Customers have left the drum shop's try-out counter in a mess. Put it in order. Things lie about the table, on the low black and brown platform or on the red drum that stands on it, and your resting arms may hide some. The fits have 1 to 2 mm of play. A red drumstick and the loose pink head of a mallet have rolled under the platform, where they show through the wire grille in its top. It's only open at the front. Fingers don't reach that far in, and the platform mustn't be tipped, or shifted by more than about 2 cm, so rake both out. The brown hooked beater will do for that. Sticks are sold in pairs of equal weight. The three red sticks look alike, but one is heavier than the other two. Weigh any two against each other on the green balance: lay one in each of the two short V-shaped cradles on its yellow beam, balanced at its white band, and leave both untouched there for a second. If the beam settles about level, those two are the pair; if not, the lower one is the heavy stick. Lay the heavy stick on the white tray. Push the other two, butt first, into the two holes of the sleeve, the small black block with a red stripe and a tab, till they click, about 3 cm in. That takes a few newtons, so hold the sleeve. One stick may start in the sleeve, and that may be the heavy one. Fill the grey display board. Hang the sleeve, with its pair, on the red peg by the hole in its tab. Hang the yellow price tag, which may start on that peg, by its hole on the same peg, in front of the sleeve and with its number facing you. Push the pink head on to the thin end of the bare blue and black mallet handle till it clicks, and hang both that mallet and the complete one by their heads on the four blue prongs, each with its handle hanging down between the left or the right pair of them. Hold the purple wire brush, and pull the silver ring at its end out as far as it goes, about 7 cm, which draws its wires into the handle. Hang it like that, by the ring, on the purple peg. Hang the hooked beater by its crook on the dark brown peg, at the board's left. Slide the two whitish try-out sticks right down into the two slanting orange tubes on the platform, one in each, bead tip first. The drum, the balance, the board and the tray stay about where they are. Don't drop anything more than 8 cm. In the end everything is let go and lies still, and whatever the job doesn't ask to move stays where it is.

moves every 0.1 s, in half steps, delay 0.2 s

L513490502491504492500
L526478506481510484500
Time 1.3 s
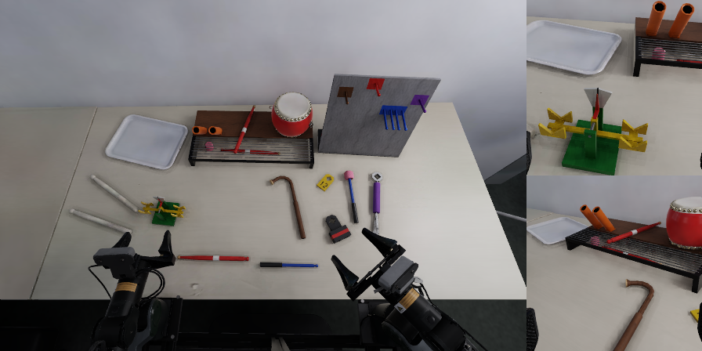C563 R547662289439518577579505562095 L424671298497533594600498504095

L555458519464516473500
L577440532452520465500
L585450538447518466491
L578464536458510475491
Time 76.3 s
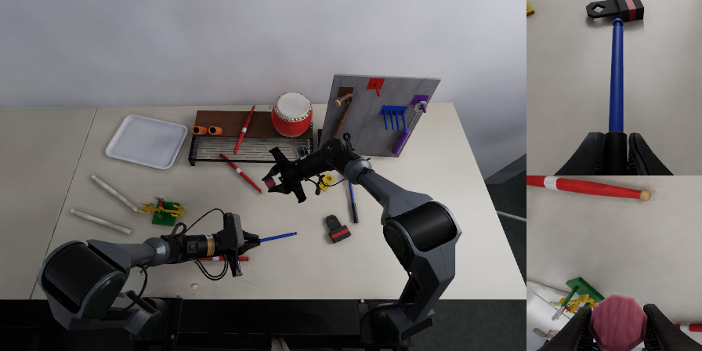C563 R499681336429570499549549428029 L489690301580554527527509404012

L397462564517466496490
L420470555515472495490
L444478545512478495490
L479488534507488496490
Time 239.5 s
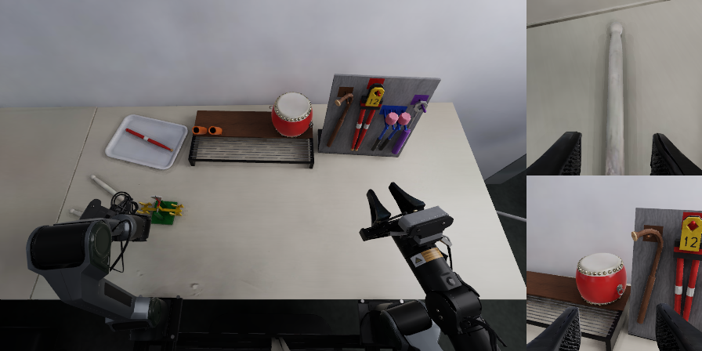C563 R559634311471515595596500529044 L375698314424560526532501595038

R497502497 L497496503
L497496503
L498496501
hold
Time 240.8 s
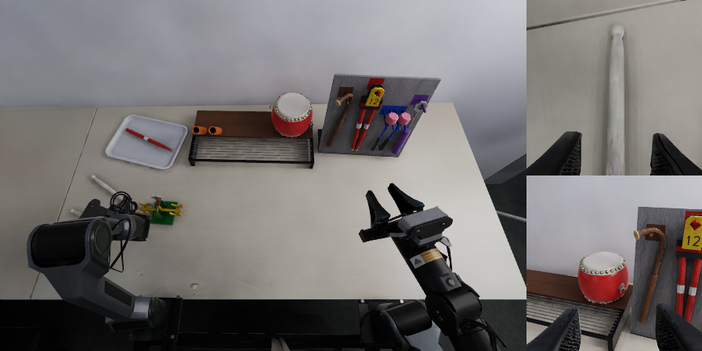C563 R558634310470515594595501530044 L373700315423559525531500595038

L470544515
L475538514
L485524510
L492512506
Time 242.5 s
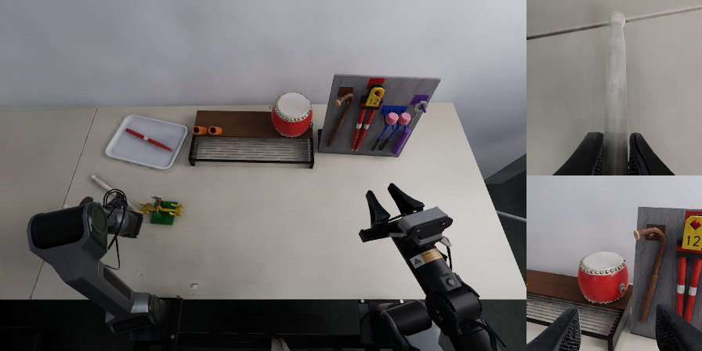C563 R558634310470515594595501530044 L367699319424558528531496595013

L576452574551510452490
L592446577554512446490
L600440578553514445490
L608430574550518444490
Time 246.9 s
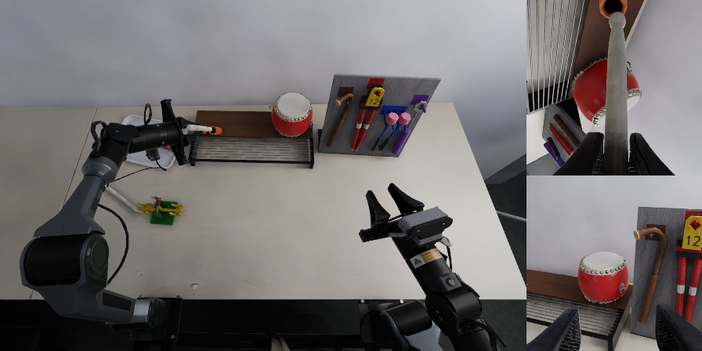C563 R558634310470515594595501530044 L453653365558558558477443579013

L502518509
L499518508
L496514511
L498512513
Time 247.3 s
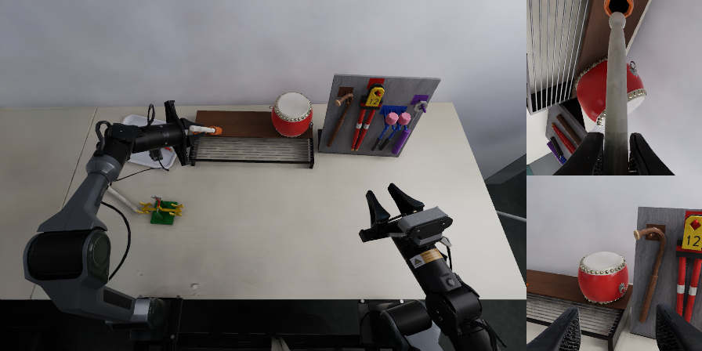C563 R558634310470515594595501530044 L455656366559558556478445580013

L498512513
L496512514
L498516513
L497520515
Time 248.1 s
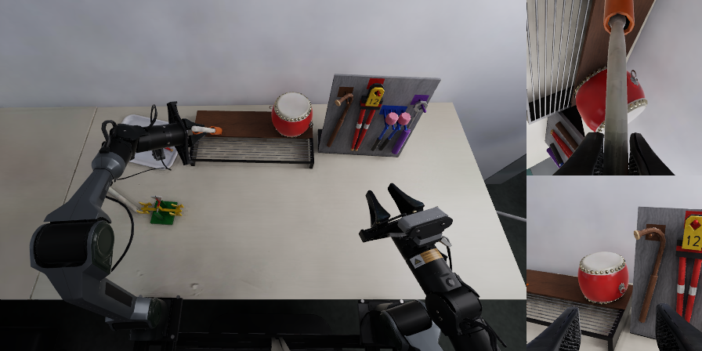C563 R558634310470515594595501530044 L454660369559558556478444580013

L499514511
L500514513
L499514511
L501514510
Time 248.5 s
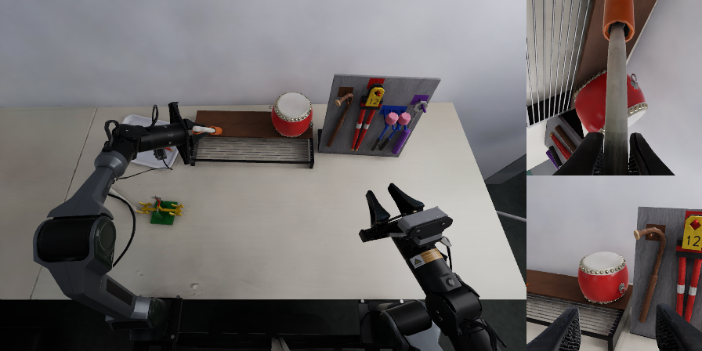C563 R558634310470515594595501530044 L454662370559558556478444580013

L501514510
L499514511
L500514513
L499514514
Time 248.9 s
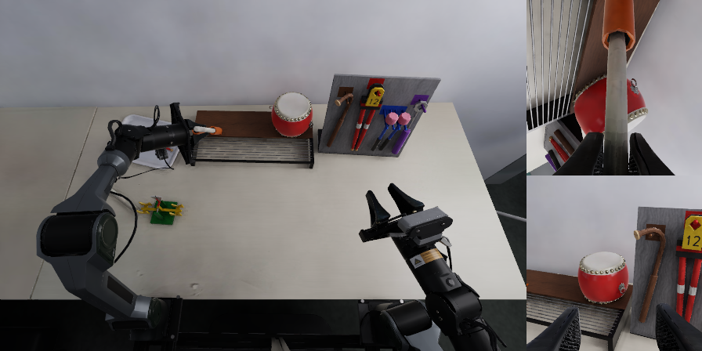C563 R558634310470515594595501530044 L454664372559558556478444580013

L499512511
L499512511
L500512513
L499512511
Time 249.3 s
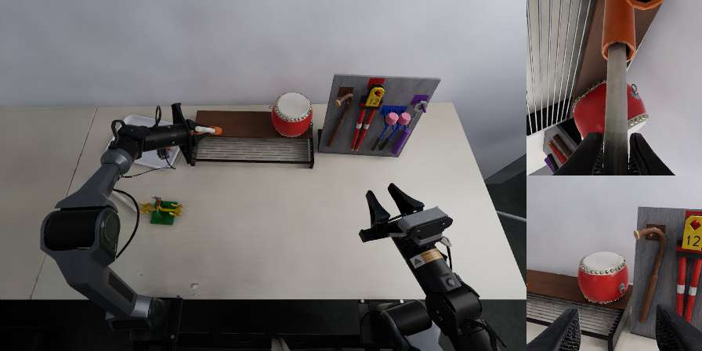C563 R558634310470515594595501530044 L454666373559558556478445580013

L499512511
L498514513
L498512513
L499514511
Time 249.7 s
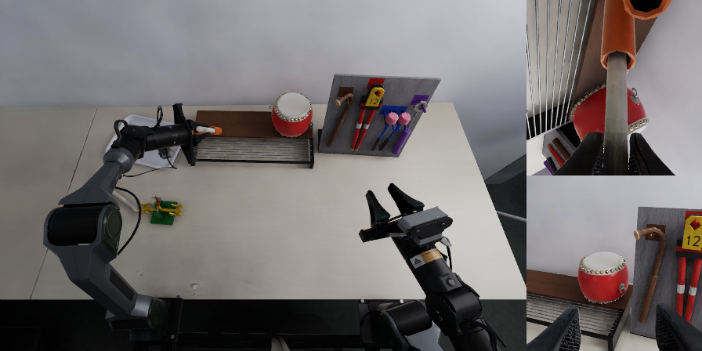C563 R558634310470515594595501530044 L454668375559558556478445580013

L499514514
L499512511
L499512511
L498512513
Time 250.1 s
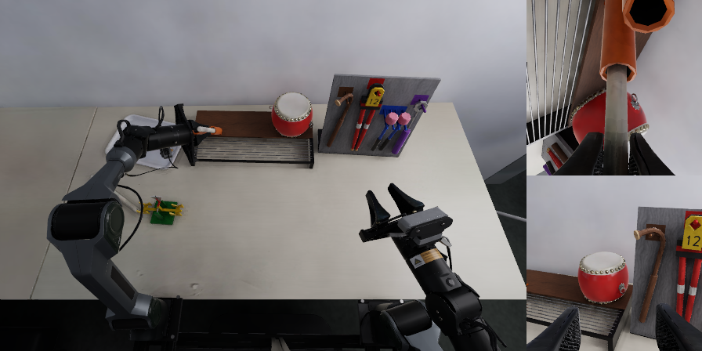C563 R558634310470515594595501530044 L454671376559558556478445580013

L499512511
L499508508
L500504506
L498500504
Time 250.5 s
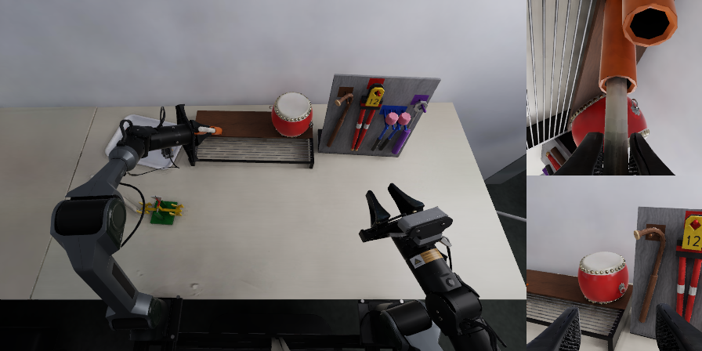C563 R558634310470515594595501530044 L454672378559558556478445580013

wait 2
L498500504501498502514
L497500503501498502514
L497500503501498502511
hold
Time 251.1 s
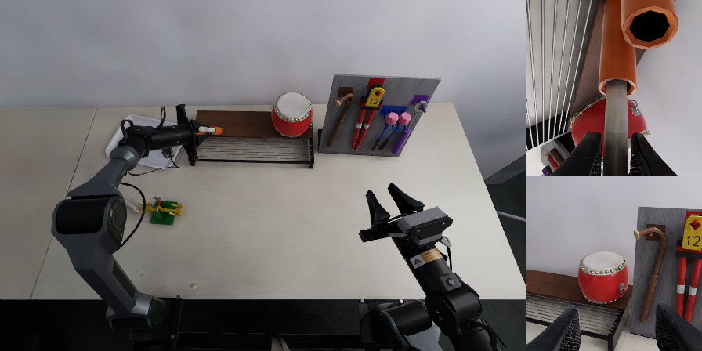C563 R558634310470515594595501530044 L455672378559558556478445580025

hold
hold
hold
hold
hold
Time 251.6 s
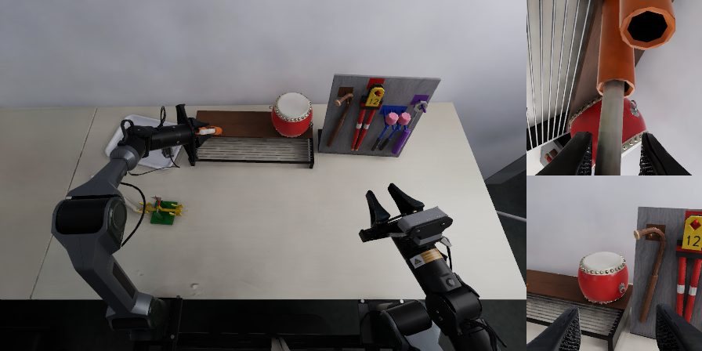C563 R558634310470515594595501530044 L454672378559558557478444580026

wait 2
L494494490
L484486482
L470474471
L458466460501500502500
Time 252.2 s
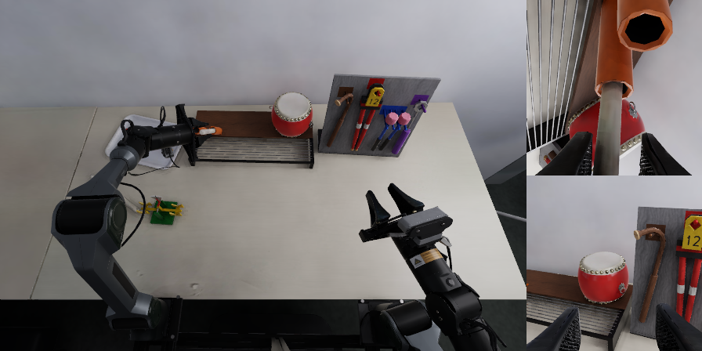C563 R558634310470515594595501530044 L454672378558558557478444580026

L436490468503496513500
L421518478505492525500
L401556492508486543500
L385580504511482559500
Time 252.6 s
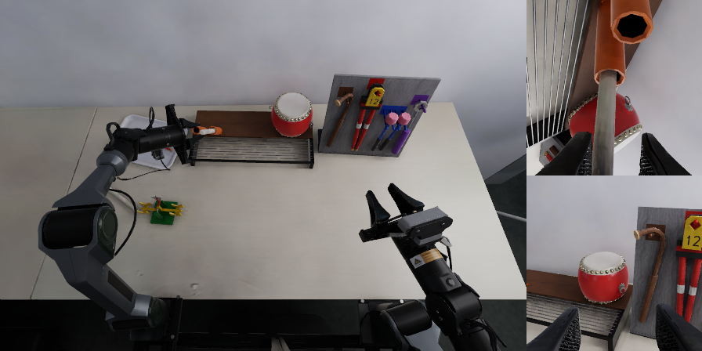C563 R558634310470515594595501530044 L447668373556559559479441578026

L369588501511482569500
L364586495508484574500
L361582482502488577506
L359580473498488578506
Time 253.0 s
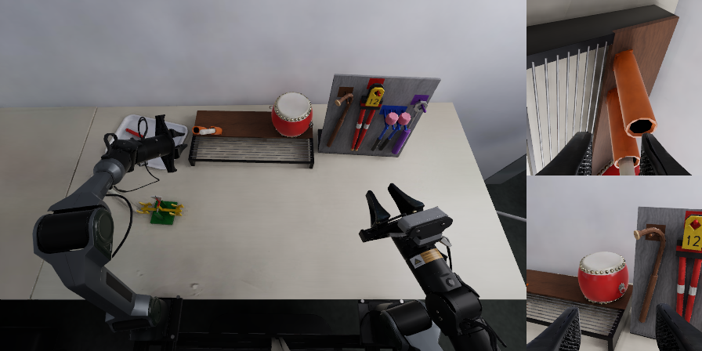C563 R558634310470515594595501530044 L429681373528569567494432573026

L360574459494492579506
L361568451489494580500
L366554441484496580500
L369544436481498579500
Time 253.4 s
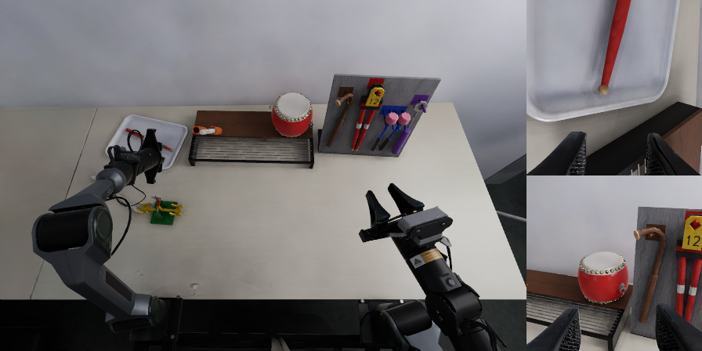C563 R558634310470515594595501530044 L408692368494574567519435574034

L375534428475500579505
L380526424474500577505
L389514419470502576500
L395506416467500573500
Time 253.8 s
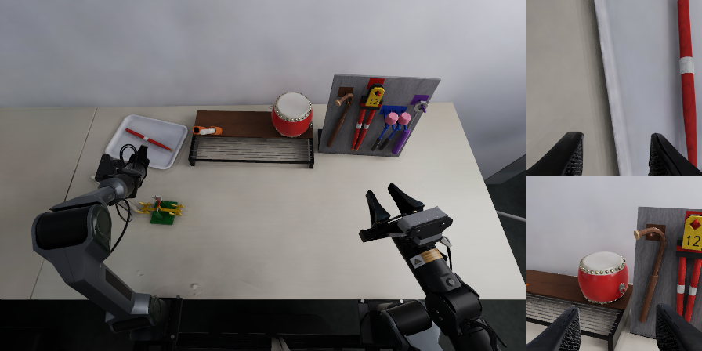C563 R558634310470515594595501530044 L389698358463572559544458579038

L413498429468502564500
L430494439472502553500
L451496455480500535500
L466498466487500524500
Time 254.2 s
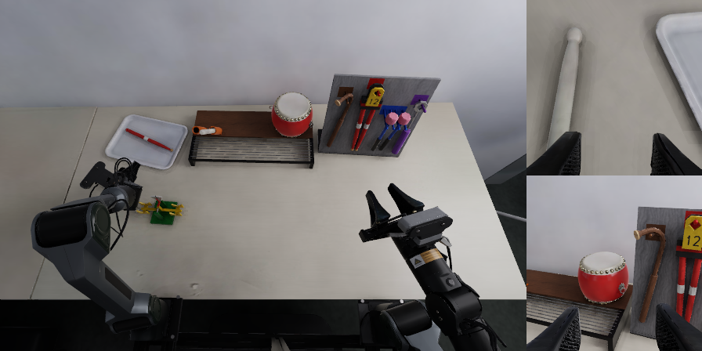C563 R558634310470515594595501530044 L375697347439562549555489583038

L479500478492500515500
L487502488497500508500
L491504492
L492504494
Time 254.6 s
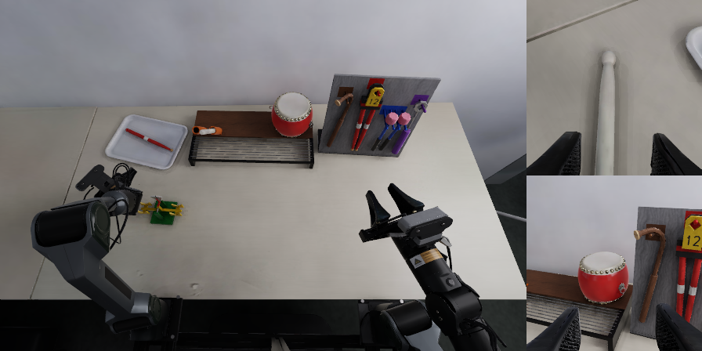C563 R558634310470515594595501530044 L372696343433559546556499583038

L492504494
L491504492
L491504492
L492504494
L494504492
L494504492
L494504492
L492504494
L492504494
L493504495
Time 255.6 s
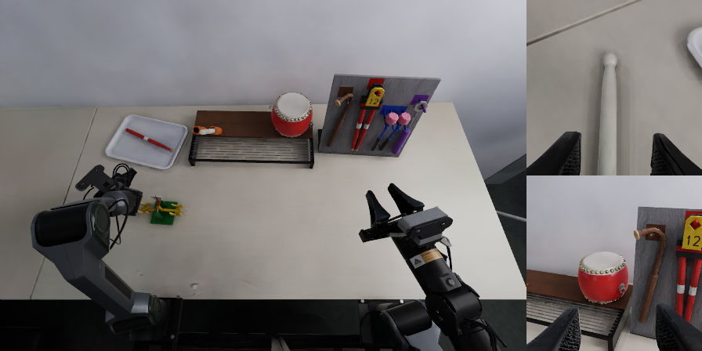C563 R558634310470515594595501530044 L371697343433558546557500582038

L495504494
L495504494
L496502495
L495502497
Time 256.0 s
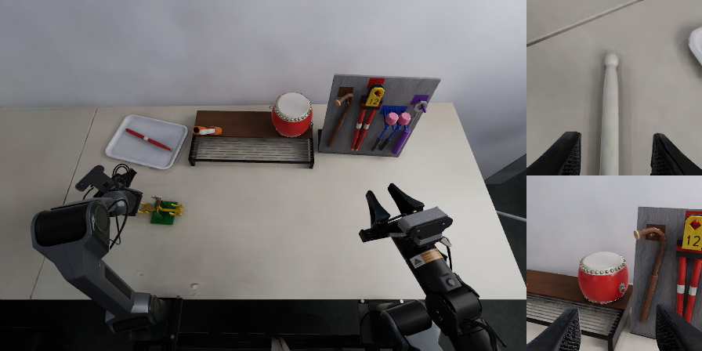C563 R558634310470515594595501530044 L371697343433558546557500582038

L495502497
L495502497
L495502497
L495502497
L497502497
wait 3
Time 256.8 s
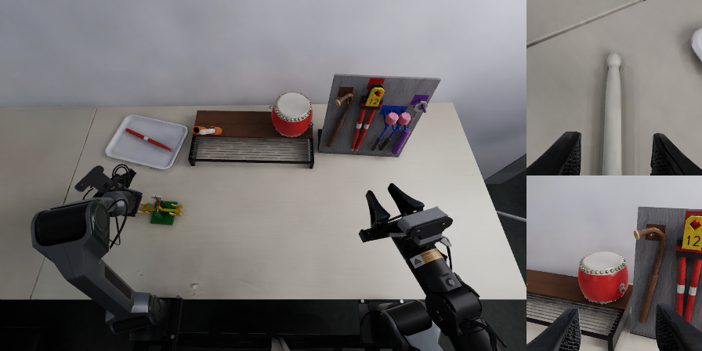C563 R558634310470515594595501530044 L371697343433558546556500583038

L485524507
L472546516
L467552523
L468544530
L472532529
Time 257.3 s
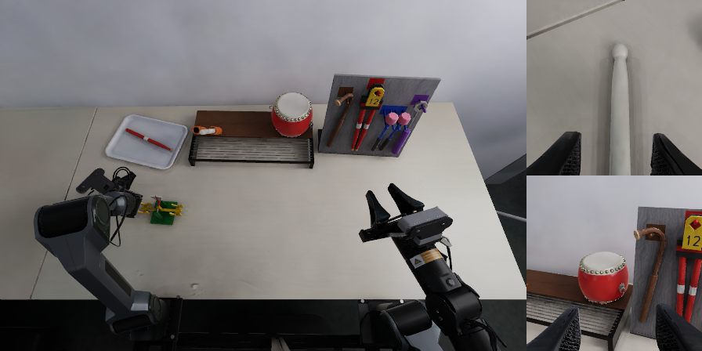C563 R558634310470515594595501530044 L368704343433560544556502583038

L475526526
L483514520
L490502513
L495494510504498502462
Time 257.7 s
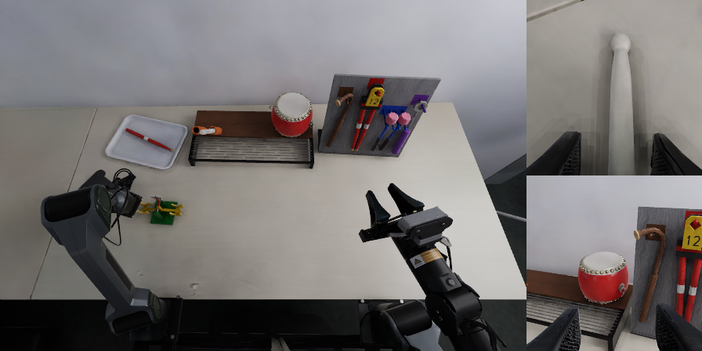C563 R558634310470515594595501530044 L364710346433560545556501583038

L495492510504498502462
L495492510504498502477
L497494508503500500487
L498494507503500500487
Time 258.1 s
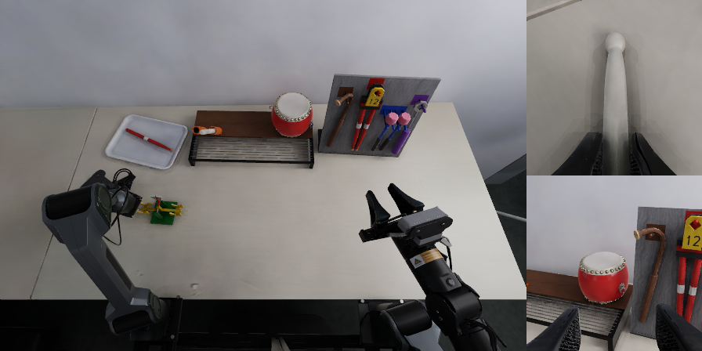C563 R558634310470515594595501530044 L364710346433559545556501583014

L498494507503498500487
L498480507
L498464507
L501440510504500499490
L506420513506502495490
L528420524517502483490
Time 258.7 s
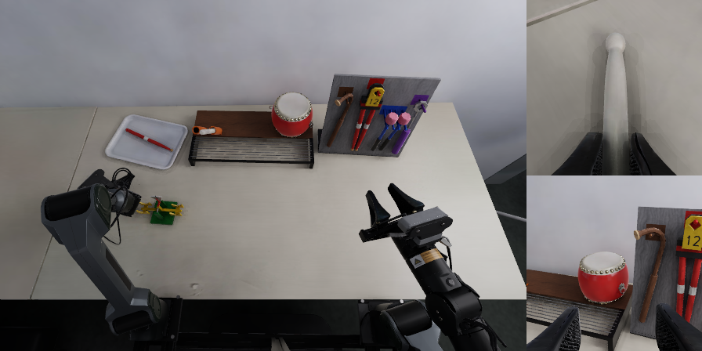C563 R558634310470515594595501530044 L363707346432558544556501583014

L544426531525504471490
L571434537535504455490
L589436540541506444490
L605438531541506434490
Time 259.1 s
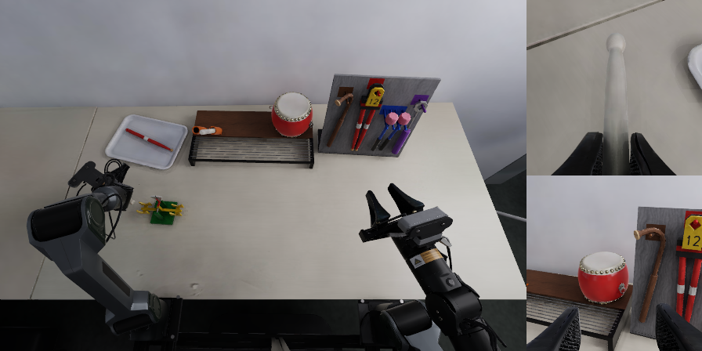C563 R558634310470515594595501530044 L368695349440561551555486582014

L620438524535508430490
L628444512526508425490
L630446508520506425490
L627450505512506424490
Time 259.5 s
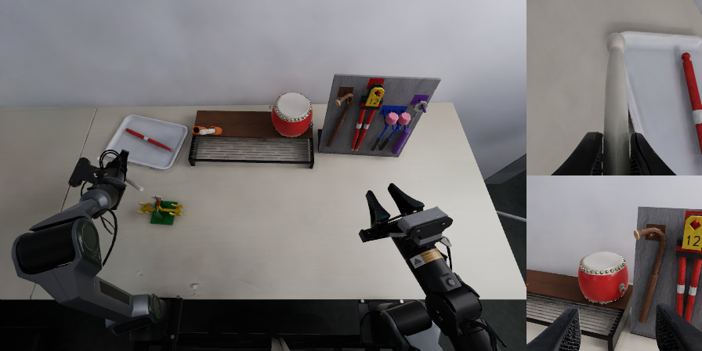C563 R558634310470515594595501530044 L384685353464566566543449575014

L627452507506504424490
L624448516500504423490
L622444520496506427490
L622440530494510429490
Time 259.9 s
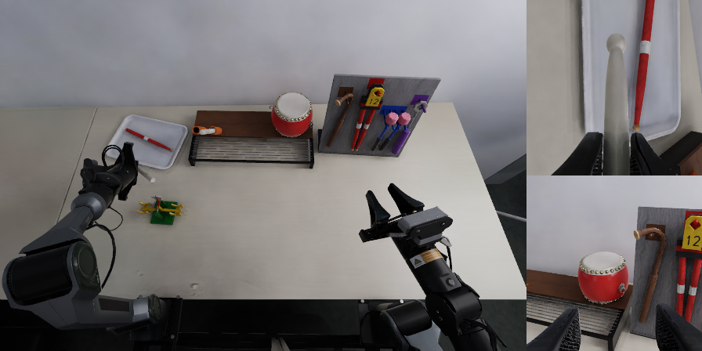C563 R558634310470515594595501530044 L403679354493573568517433573014

L623436537493510427490
L627430547493514427490
L628428551492518426490
L620430548493522430490
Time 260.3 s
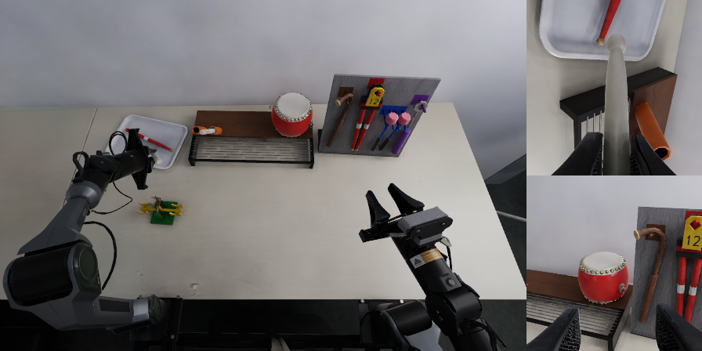C563 R558634310470515594595501530044 L420671360522572566493434575014

L612430542494524437490
L587446531497520453490
L568460524499518464490
L544478515500512479490
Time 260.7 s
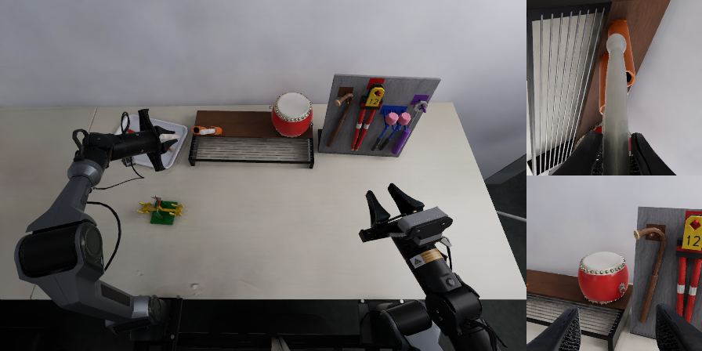C563 R558634310470515594595501530044 L435662368550562560478442578014

L530486511501508489490
L524488506502506493490
L520486504503506495490
L518486503503506495490
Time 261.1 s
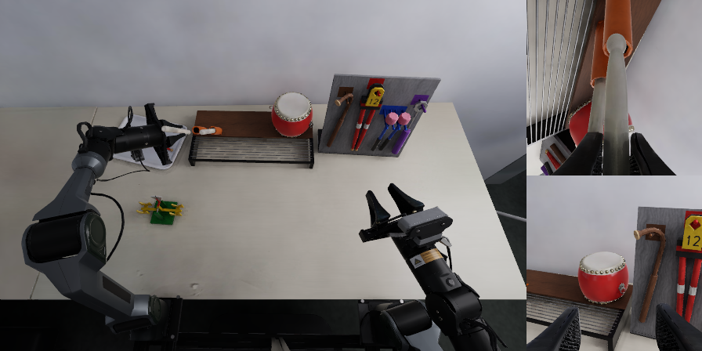C563 R558634310470515594595501530044 L438662370555560558476445580014

L517484501505506496490
L517482501505506496490
L517482501505506496490
L517482501505506496490
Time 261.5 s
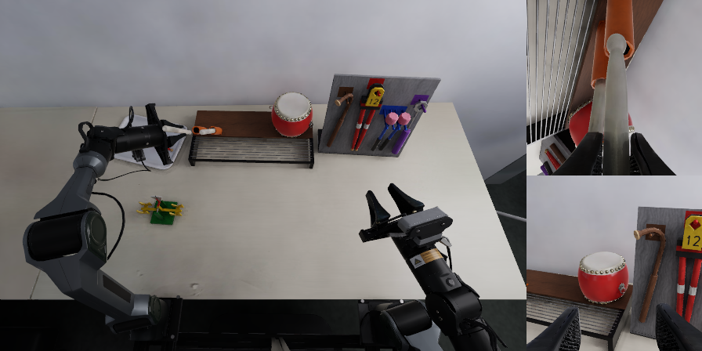C563 R558634310470515594595501530044 L438663370556560558476445580014

L517482501505506496490
L517482501505506496490
L516486500503506497490
L512492498
L506496498
L503498497
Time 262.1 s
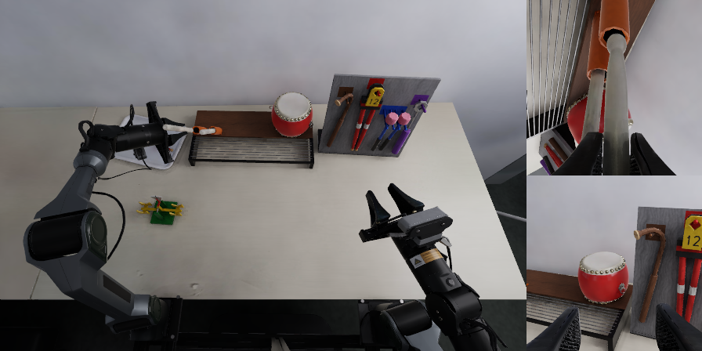C563 R558634310470515594595501530044 L440661371558558558476444580014

L502498499
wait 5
L507496499502502499490
L513494500503502497490
L513494500
L507496499
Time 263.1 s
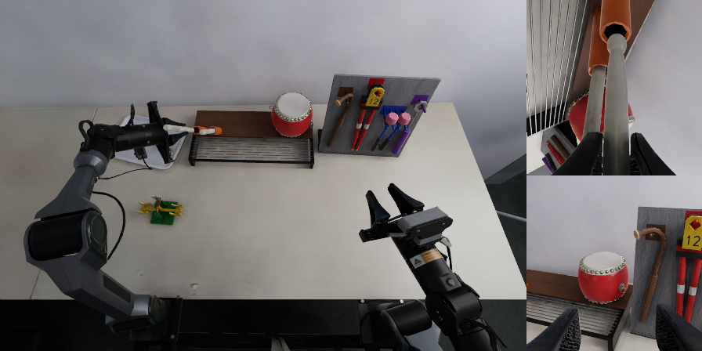C563 R558634310470515594595501530044 L441661371559557557477444579014

L503500497
hold
hold
L503506500
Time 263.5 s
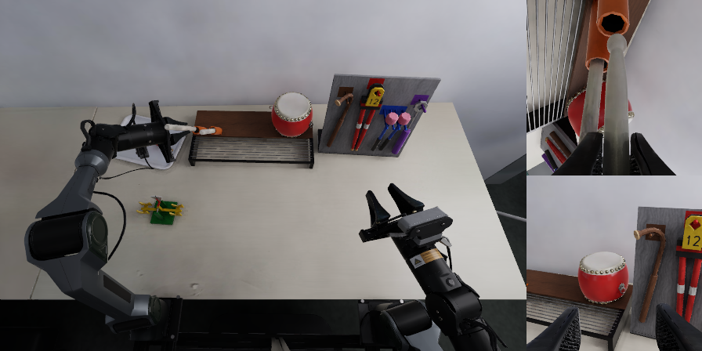C563 R558634310470515594595501530044 L442660371559556557477443579014

L503512503
L501512502
L500518506
L499522508
L497520508
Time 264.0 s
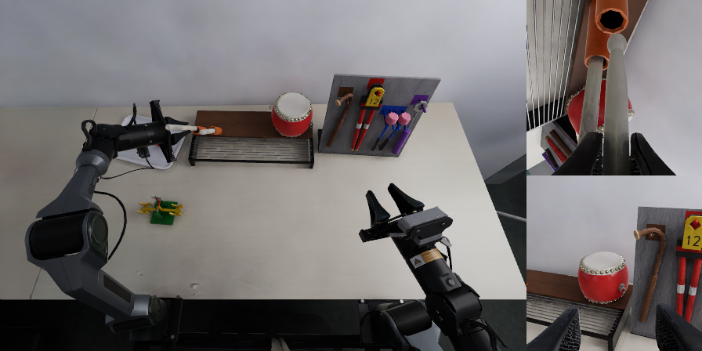C563 R558634310470515594595501530044 L443660371560556557478443579014

L498520510
L496520511
L496516511
L496516511
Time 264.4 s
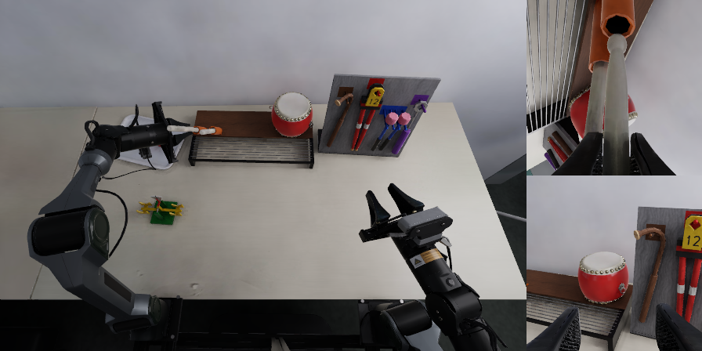C563 R558634310470515594595501530044 L443663372561556556478444580014

L496516514
L498514513
L499516514
L499516514
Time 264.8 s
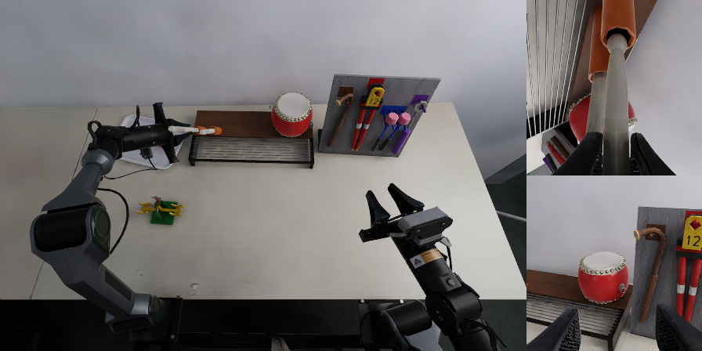C563 R558634310470515594595501530044 L442665373560556557477444579014

L499514514
L499514514
L499516514
L499516514
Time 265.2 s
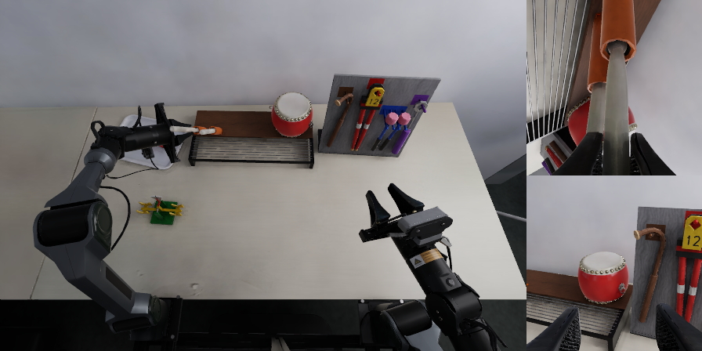C563 R558634310470515594595501530044 L442667375560556557477444580014

L499516514
L499516514
L499514514
L499514514
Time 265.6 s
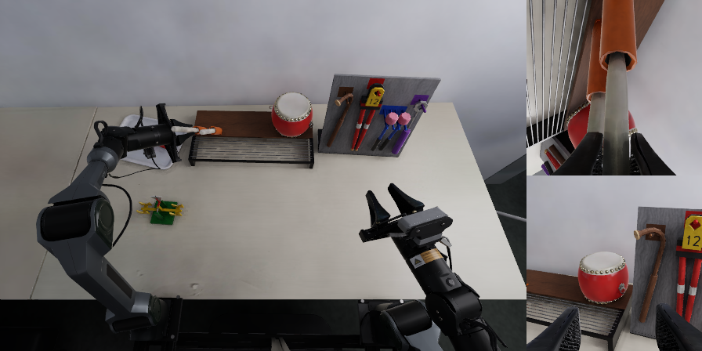C563 R558634310470515594595501530044 L442669376560556557477444580014

L499514514
L499514514
L499514514
L499514514
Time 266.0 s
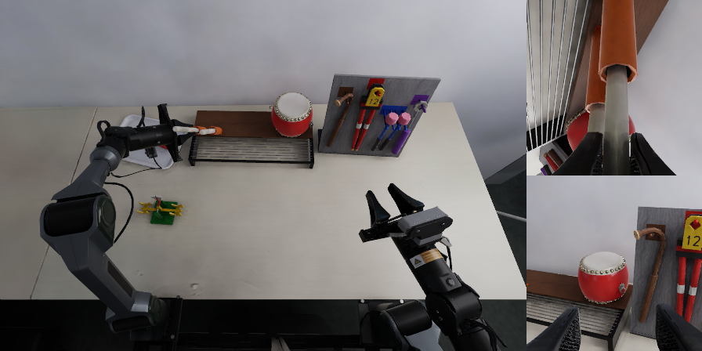C563 R558634310470515594595501530044 L443671378560556557477444580014

L499514514
L499514514
L499514514
L499514514
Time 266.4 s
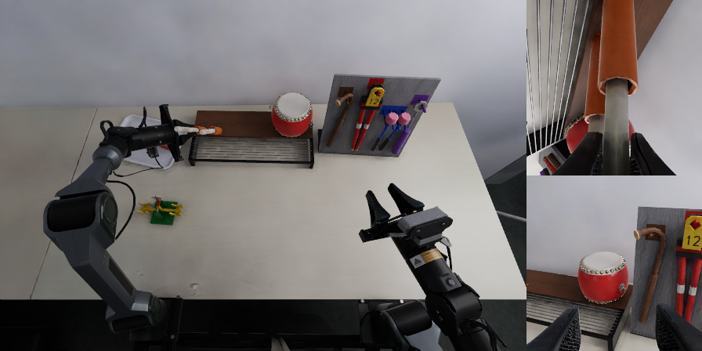C563 R558634310470515594595501530044 L443674379560556557477444580014

L499514514
L499514514
L499514514
L499514514
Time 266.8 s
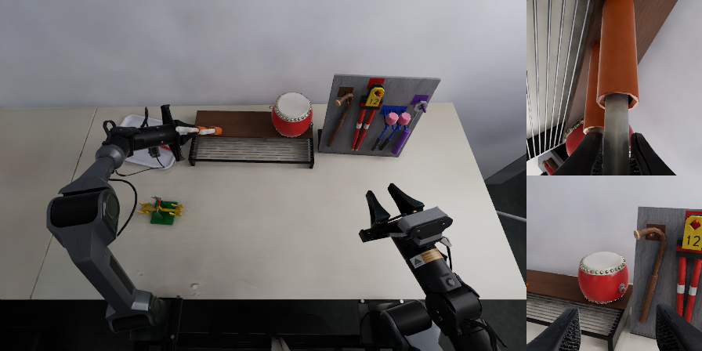C563 R558634310470515594595501530044 L443676381560556557477444580014

L499514514
L499512514
L499508511
L498506507
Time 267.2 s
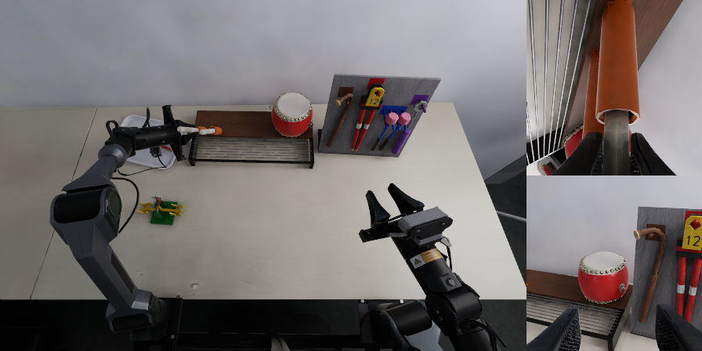C563 R558634310470515594595501530044 L443678383560556557477444580014

L498502504
L498502504
L498502504
L498502504
